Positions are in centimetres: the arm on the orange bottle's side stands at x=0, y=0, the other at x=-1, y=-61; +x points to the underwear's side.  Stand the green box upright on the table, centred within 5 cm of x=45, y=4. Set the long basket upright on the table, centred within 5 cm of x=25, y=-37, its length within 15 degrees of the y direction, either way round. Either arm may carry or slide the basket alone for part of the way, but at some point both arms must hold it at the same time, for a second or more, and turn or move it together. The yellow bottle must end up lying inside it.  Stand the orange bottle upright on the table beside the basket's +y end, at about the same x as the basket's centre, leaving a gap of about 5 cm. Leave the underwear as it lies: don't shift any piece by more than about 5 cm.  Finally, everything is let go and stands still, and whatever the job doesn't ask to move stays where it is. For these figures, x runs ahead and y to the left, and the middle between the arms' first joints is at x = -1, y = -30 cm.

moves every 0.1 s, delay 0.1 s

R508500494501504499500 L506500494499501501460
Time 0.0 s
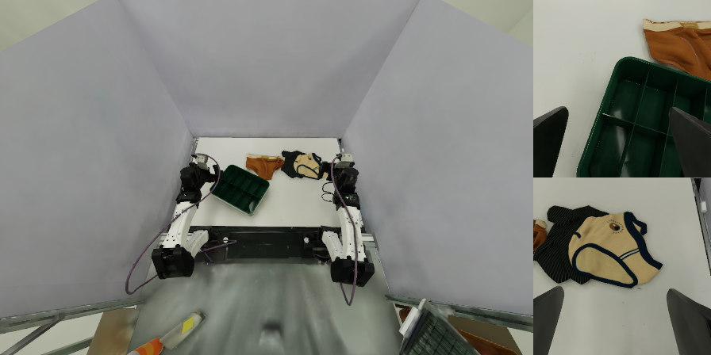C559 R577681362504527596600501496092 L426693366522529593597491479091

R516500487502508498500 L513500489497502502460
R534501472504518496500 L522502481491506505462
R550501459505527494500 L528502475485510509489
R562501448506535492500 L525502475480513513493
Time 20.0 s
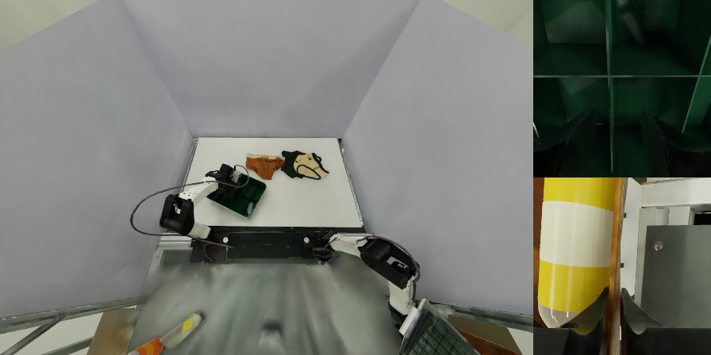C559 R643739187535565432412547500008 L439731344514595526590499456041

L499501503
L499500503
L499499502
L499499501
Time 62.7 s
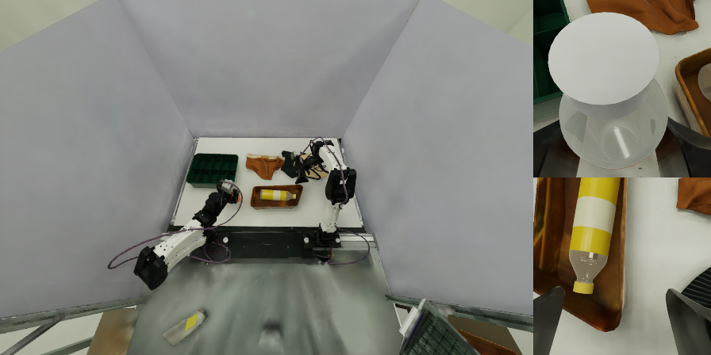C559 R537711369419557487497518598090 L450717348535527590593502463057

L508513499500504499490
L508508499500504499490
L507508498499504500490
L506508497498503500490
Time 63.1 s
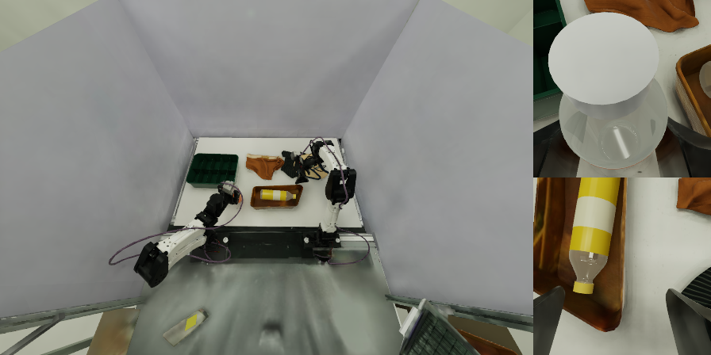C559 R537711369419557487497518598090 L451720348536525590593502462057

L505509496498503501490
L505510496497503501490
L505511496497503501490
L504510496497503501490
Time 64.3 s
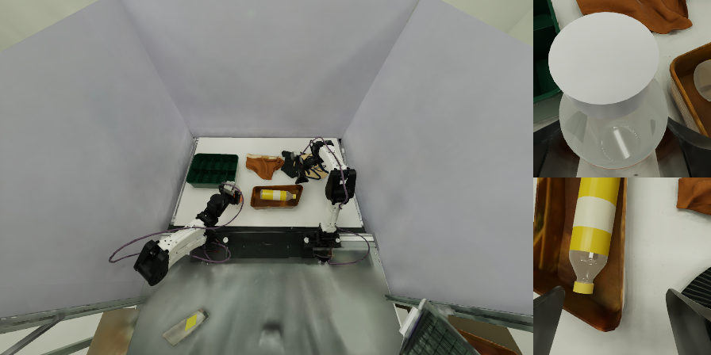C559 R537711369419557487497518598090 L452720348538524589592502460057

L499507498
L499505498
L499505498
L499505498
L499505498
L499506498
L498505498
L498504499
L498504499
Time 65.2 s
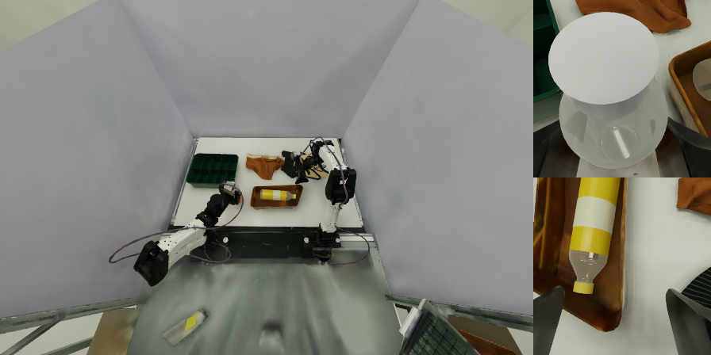C559 R537711369419557487497518598090 L452720348539524589591502460057

L499504499
L499504499
L499504499
L499503500499499501534
L499503499499499501534
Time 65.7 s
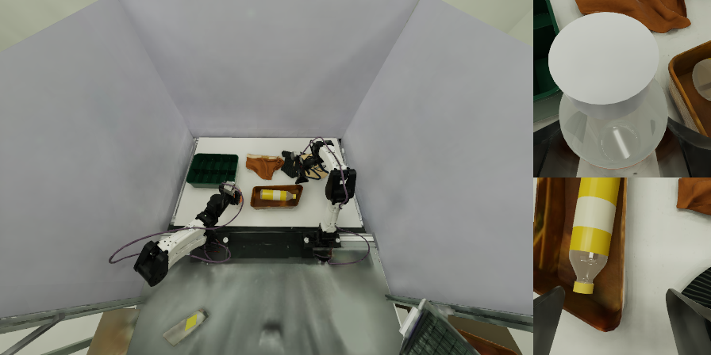C559 R537711369419557487497518598090 L452720348539525589591501460058

L499503500499500501532
L502487505505500498500
L505473510510500495500
L506471511511500495500
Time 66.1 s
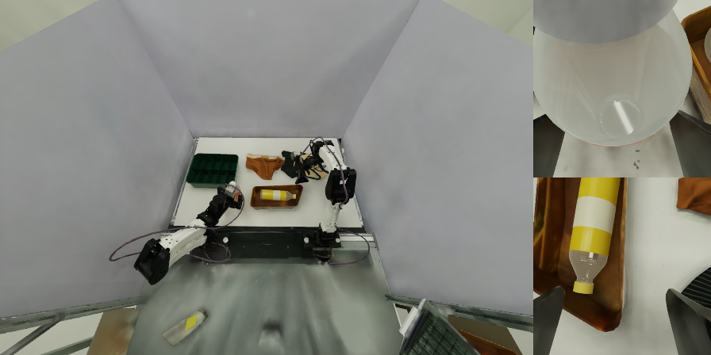C559 R537711369419557487497518598090 L450729344537537585591502459090

L505472511510500495500
L503472507509500496500
L501472501508500496500
L498465494508501496500
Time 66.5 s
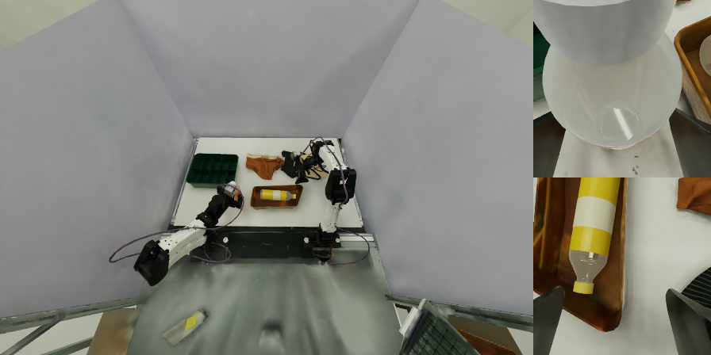C559 R537711369419557487497518598090 L451725345538532587591501459090

L494464486507502497500
L493464482508505498500
L492467479508507498500
L493472480506508500500
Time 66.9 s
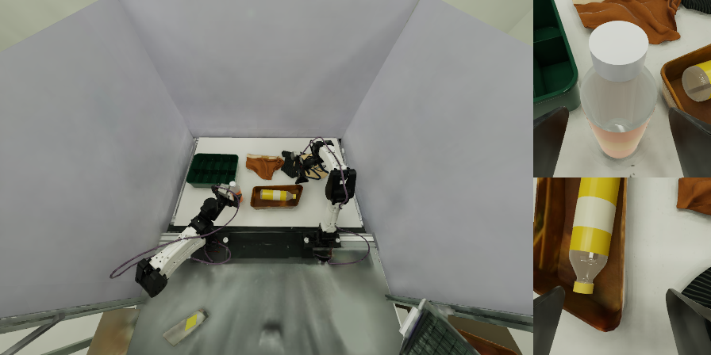C559 R537711369419557487497518598090 L450711343542515590591499458090

L493474482503508501500
L496478486501506503500
L498481488499505503500
L501490491498504503500
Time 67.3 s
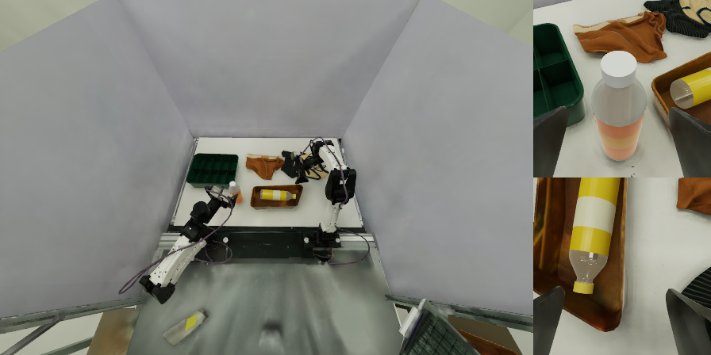C559 R537711369419557487497518598090 L447701339546506588589500454090

L500496494498503503500
L500499496498502502500
L499499497
L499497498
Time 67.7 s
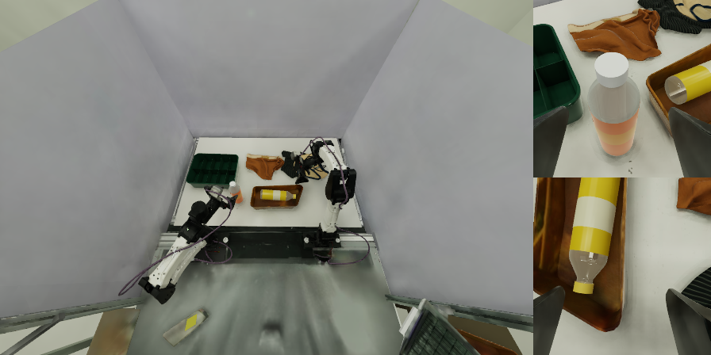C559 R537711369419557487497518598090 L448700337549508587587501451090

L499495499
L499494499
L499495500
L499498500
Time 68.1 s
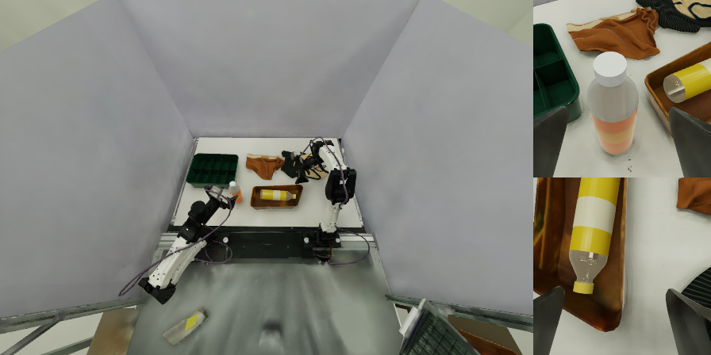C559 R537711369419557487497518598090 L448699337550508586587501450090

hold
L499502500
hold
hold
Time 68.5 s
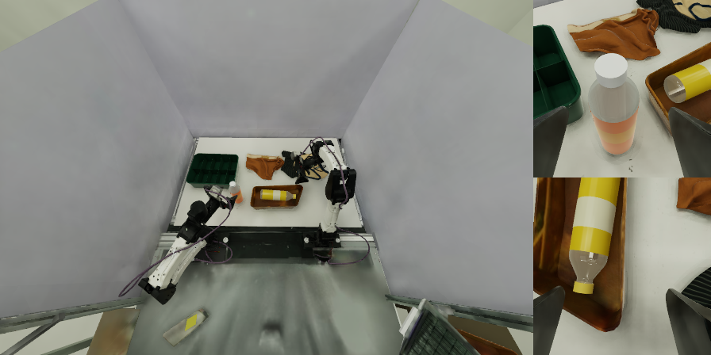C559 R537711369419557487497518598090 L447699337549509586587501450090

hold
hold
hold
hold
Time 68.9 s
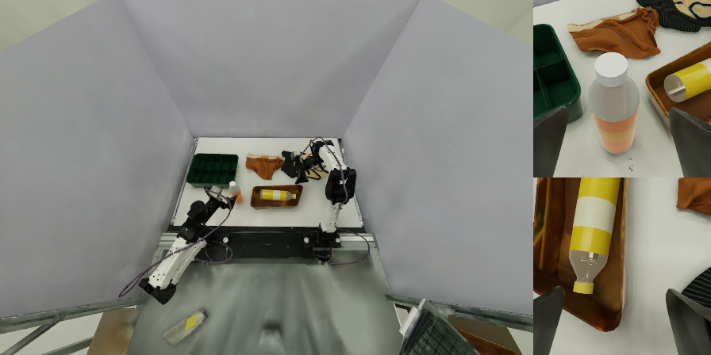C559 R537711369419557487497518598090 L447699337549509586587501450090

hold
hold
hold
hold
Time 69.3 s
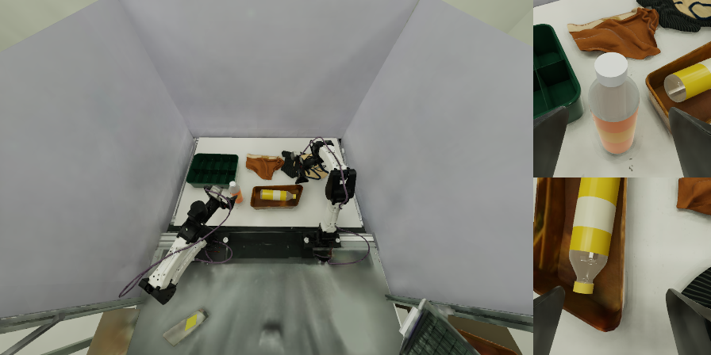C559 R537711369419557487497518598090 L447699337549509586587501450090

hold
hold
hold
hold
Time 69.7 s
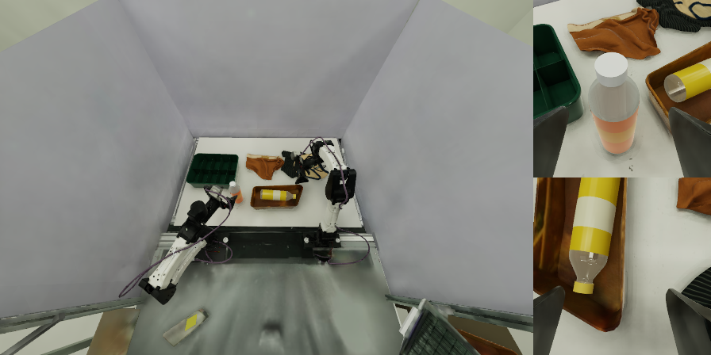C559 R537711369419557487497518598090 L447699337549509586587501450090

done
